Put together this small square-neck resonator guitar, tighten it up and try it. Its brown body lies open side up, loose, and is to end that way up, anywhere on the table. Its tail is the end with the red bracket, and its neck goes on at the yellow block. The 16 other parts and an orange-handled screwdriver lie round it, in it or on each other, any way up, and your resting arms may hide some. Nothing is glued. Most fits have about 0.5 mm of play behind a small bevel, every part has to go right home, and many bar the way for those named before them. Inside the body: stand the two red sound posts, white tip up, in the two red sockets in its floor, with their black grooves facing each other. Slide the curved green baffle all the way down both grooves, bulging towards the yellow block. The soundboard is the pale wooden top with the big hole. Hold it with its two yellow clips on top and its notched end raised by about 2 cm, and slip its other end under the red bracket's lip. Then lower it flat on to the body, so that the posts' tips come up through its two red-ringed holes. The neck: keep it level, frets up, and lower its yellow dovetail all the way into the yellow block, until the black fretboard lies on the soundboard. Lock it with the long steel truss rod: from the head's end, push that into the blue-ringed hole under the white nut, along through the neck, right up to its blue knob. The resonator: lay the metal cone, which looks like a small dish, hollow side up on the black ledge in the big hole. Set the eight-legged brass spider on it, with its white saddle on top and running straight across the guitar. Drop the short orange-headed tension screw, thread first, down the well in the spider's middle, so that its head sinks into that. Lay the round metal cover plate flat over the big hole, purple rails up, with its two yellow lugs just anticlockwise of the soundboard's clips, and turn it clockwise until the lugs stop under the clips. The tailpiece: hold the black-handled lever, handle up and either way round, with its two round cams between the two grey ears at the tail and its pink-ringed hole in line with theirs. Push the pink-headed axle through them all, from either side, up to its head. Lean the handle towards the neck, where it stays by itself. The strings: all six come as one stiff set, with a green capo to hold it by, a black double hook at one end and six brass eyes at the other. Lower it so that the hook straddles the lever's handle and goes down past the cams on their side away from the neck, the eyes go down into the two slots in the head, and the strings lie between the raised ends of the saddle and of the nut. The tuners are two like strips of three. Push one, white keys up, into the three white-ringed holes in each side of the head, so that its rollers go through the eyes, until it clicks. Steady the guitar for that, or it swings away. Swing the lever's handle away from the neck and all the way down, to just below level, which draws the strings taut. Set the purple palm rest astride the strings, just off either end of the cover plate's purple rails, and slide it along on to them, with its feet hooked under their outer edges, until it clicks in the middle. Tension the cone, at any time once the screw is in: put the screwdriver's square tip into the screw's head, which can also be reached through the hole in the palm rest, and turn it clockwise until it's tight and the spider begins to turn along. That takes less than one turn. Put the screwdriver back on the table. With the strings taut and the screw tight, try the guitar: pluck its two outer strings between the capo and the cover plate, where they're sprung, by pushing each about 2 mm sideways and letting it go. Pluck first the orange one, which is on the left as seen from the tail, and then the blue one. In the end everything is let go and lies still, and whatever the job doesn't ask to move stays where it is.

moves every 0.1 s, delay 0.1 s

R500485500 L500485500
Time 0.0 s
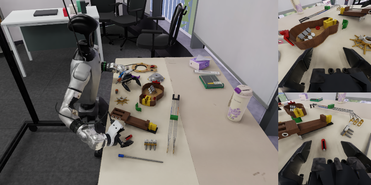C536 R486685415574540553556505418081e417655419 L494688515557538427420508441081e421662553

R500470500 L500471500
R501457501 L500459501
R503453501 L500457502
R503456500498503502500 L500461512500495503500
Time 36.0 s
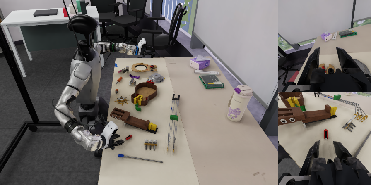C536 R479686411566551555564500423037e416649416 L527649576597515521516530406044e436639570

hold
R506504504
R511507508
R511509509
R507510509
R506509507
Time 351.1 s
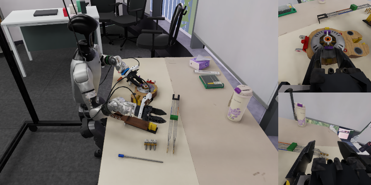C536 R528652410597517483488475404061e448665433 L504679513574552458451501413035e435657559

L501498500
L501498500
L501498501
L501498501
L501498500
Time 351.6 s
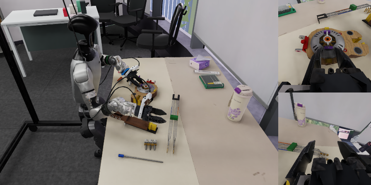C536 R528652410597517483488475404061e448665433 L504679513574552458450501413035e435657560

L501498500
L501498501
hold
hold
hold
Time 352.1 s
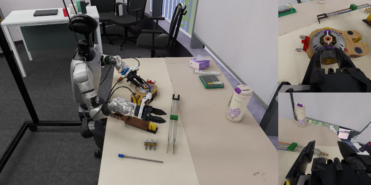C536 R528652410597517483488475404061e448665432 L504679513574552458450501413035e434656560

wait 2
R505500504496493501505 L494492508500499499500
R510499509492486501505 L488485518501497499500
R511500512490482502500 L495481528502494496500
R509502514491483502500 L506479532502491494500
R507502512493486502500 L512482532502490493500
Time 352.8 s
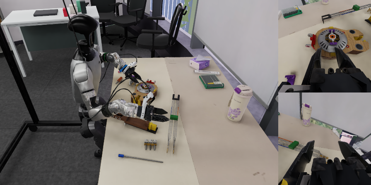C536 R531651413598517498504465407066e448663429 L502675522579551465457506410035e430653563

R505503510493487502500 L514482533502490493500
R504502509493487502500 L516483535502490492500
R504501509493486502500 L518482538503489492500
R503500507496491501500 L513488527502492494500
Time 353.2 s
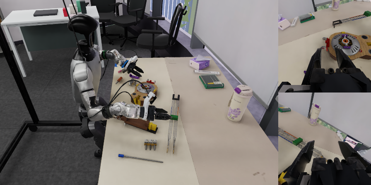C536 R533652416597521512520457412066e448660426 L507669533586545475467511406035e428651565

R502500506495491501500 L513487527503492494500
R500500507494490502500 L515486531503491493500
R500501507492488503500 L518482538504489492500
R500500505495492501500 L513487528503492494500
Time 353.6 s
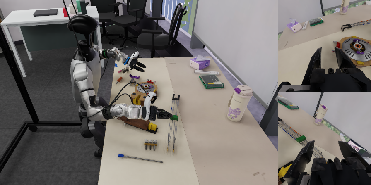C536 R533653419594525521531451419066e449658423 L512664542591539485478516404035e428650565

R500500504495492501500 L513486527503492493500
R498500505495491502500 L515484531504491492500
R498501506493489503500 L519480538504489491500
R498500504495492501500 L513485528503492494500
